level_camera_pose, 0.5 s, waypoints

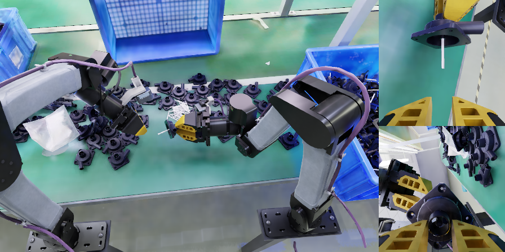R -29 586 381, -100 7 1, 7 98 -17, 17. L -130 560 361, 66 73 -17, 35 -50 -79, 14. Camera 719, 0 84 55, 100 0 0
R493646345400507501507598483017 L467640340566573483535450421014

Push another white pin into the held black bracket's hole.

R518634359405513528504595469000 L442627337543587523575480437014
